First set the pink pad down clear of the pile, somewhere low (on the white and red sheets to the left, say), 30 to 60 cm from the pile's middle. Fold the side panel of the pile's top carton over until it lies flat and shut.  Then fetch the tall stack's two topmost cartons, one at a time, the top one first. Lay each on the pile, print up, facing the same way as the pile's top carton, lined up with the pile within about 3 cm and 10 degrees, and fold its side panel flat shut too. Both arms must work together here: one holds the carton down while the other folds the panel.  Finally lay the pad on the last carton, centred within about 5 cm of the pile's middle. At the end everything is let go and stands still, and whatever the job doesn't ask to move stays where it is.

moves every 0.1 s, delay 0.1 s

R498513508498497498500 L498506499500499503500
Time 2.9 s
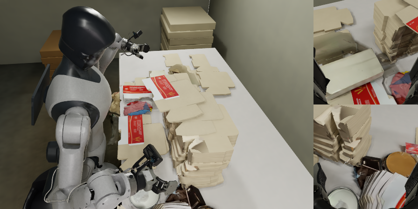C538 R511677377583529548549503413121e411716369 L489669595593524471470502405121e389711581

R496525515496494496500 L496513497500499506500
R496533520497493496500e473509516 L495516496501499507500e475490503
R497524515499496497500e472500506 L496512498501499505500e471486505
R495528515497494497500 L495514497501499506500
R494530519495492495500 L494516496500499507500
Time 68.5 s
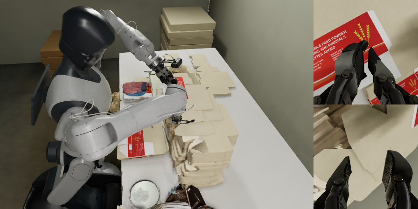C538 R526678449515581556522442578049e452621367 L526676506565569468455501411000e433611581

R509505500 L515507493500499499500
R509505501 L515508493500498500500
R507504501 L512506493
R506503501 L510504494
R505503501 L508504495500499499500
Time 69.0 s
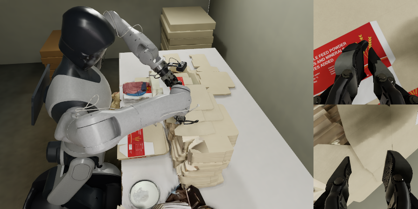C538 R530680450515582555522443579049e455619371 L532680504565570470458501409000e439611577

R504502501 L506503495
R503502501 L505502495
R503501501 L505501496
R503501501e501496505 L505501496
R503501501e501496505 L505501496
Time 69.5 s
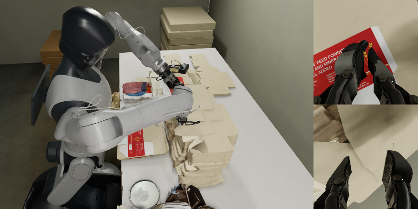C538 R532681450515582555522443579049e456620372 L535682503566569471459501409000e442612575

R503501500 L504500496499499500500
L503499497
L501498497
L501498498
L500498497
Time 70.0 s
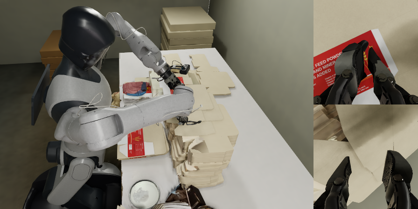C538 R532681450515582555522443579049e456619373 L536682502566570471459501409000e443612574

L500498498
L500499498
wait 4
L501502500
L502504500500500499500
L502505500
L500506500
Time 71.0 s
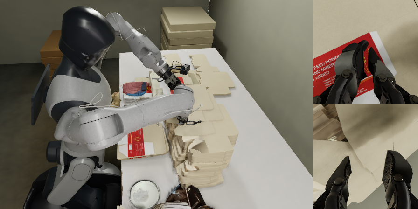C538 R532681450515582554522443579049e456619374 L537682501567568471459500409000e444612574

L500506501
L500506501
L500506501
L500506501
L500506501
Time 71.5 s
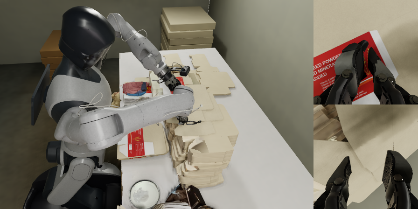C538 R532681450515582554522443579049e456619374 L537685501567568471459500409000e445613574

L500506501
L499507501
L500500500
L500500500500500500500
hold
